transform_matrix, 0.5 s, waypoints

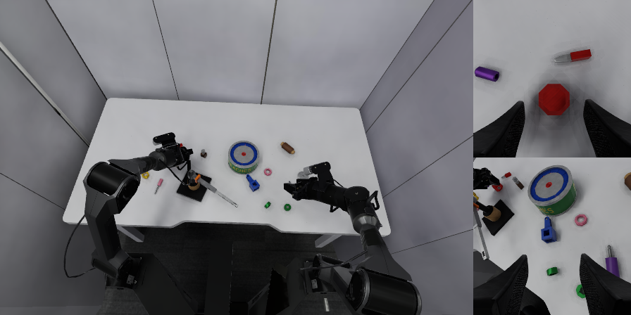R 252 -218 170, 48 57 -67, 45 -81 -37, 48. L 411 218 43, 45 20 -87, 40 -92 -1, 56. Camera -89 -22 936, 50 -1 -87, 2 -100 2
right matrix: 0.754 0.450 0.479 0.252 0.121 -0.812 0.572 -0.218 0.646 -0.373 -0.666 0.170; gripper: 0.048
left matrix: 0.796 0.402 0.453 0.411 0.346 -0.916 0.204 0.218 0.497 -0.005 -0.868 0.043; gripper: 0.056

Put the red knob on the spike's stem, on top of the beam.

right matrix: 0.754 0.449 0.479 0.252 0.121 -0.812 0.571 -0.218 0.646 -0.373 -0.666 0.170; gripper: 0.049
left matrix: 0.793 0.399 0.460 0.425 0.347 -0.917 0.198 0.224 0.501 0.003 -0.866 0.016
